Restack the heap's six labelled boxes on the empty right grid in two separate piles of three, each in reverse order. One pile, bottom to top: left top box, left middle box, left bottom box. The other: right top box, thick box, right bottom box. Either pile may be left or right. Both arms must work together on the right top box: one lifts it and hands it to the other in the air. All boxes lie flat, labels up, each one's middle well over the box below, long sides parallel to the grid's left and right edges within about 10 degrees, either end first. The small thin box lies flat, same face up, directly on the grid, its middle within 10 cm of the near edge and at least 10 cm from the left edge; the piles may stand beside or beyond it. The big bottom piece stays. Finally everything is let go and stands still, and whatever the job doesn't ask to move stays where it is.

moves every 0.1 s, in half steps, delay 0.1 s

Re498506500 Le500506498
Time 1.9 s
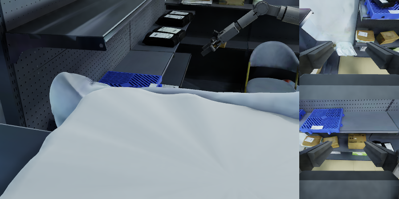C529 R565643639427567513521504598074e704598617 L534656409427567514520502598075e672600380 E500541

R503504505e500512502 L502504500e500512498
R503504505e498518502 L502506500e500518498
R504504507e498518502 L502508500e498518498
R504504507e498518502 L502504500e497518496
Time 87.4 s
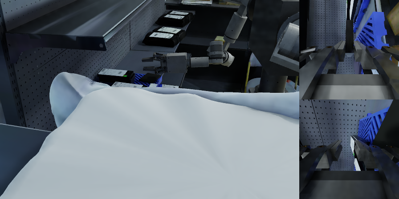C529 R490649615402511517511599499033e607662665 L485653516427511567508599493019e562631384 E500541

L503482622504508498490
L503482624502508498490
L503480624504508496490
L503480624504510498490
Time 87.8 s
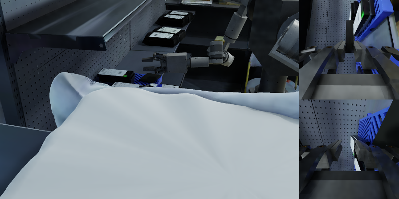C529 R490649615402511517511599499033e607662665 L485650542431511571510599494019e553639404 E500541

L505480622502510498490
L504490602502506498490e481512587
L503500584502506498490e496514574
L503524546
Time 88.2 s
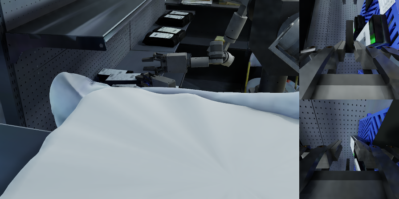C529 R490649615402511517511599499033e607662665 L486648566436512576512599495019e547642423 E500541

L501538516
L502532504
L502520502
L500508500
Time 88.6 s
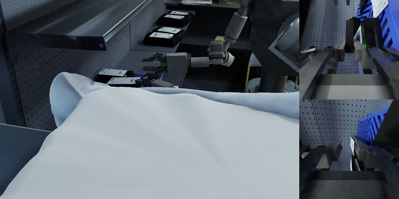C529 R491649616402511517511599499033e608662665 L485654570436512576512599494019e549644427 E500541

hold
hold
hold
L500500502494500496514
L498500502490500495510
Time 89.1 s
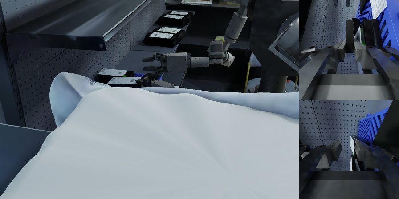C529 R490649616402511517511599499033e608662665 L486655570436514576513599492019e546642428 E500541

L496496504481500489515
L496496506473502484509
L494492508475502481512
L492494506473502483509
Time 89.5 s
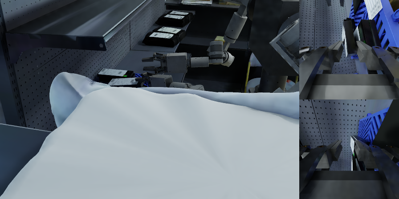C529 R490649615402511517511599499033e607662665 L485655571439531573521595478033e537635431 E500541

L504494496481502491508
L513492485492500494505
L525498475
L530498468
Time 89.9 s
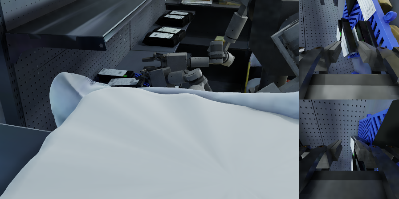C529 R491649616402511517511599499033e608662665 L487654570442543569528590467041e528626434 E500541

L530484464
L530468462
L515460449509502510500e528522438
L498460432519502517500e554536399
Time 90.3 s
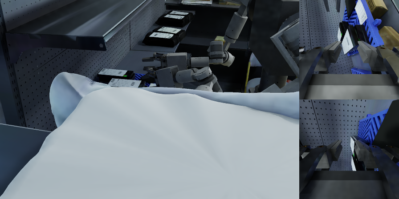C529 R491649616402511517511599499033e608662665 L494648562442541571526591468041e531627426 E500541

L489480423525502518500
L483490425527504520500
L484498441519502517500
L491502458511502513500
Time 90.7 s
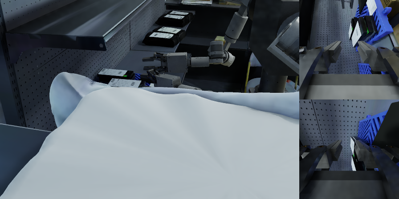C529 R491649616402511517511599499033e608662665 L491642548440519578512598485041e545634405 E500541

L497502482504502506500
L500504496
Le508508502
Le508508502
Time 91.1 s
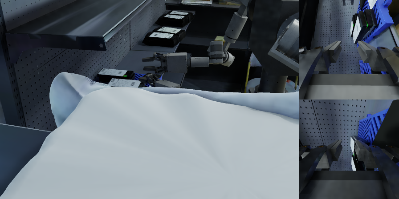C529 R491649616402511517511599499033e608662665 L490643543439514578508599488041e552637399 E500541

hold
hold
hold
hold
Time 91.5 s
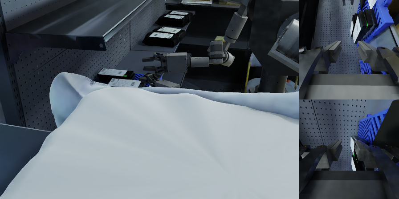C529 R491649616402511517511599499033e608662665 L490643543439514578508599488041e553637399 E500541

hold
hold
hold
hold
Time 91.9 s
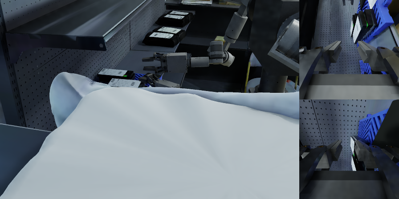C529 R491649616402511517511599499033e608662665 L490643543439514578508599488041e553637399 E500541

hold
hold
hold
hold
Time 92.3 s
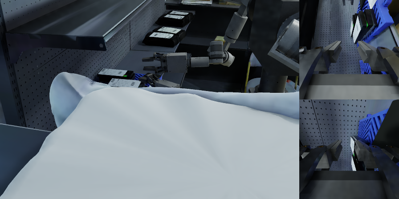C529 R491649616402511517511599499033e608662665 L490643543439514578508599488041e553637399 E500541

hold
hold
hold
hold
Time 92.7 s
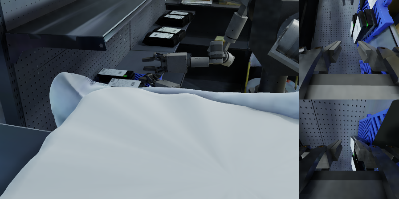C529 R491649616402511517511599499033e608662665 L490643543439514578508599488041e553637399 E500541

done
